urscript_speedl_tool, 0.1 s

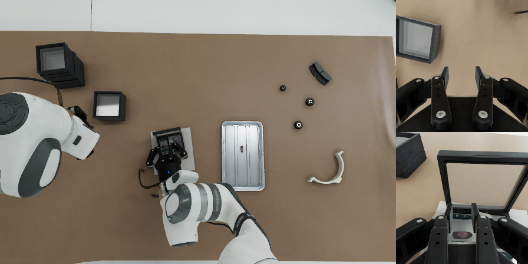R -95 861 103, -23 47 85, 96 0 26, 28. L -291 735 100, -1 100 3, 23 3 -97, 44. Camera 886, 3 99 15, 100 -3 0

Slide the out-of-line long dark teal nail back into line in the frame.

speedl(in_tool([0.000, 0.000, 0.000, 0.00, 0.00, 0.00]), a=5) # right
rq_move(198) # right
speedl(in_tool([0.000, 0.000, 0.000, 0.00, 0.00, 0.00]), a=5) # left
rq_move(127) # left
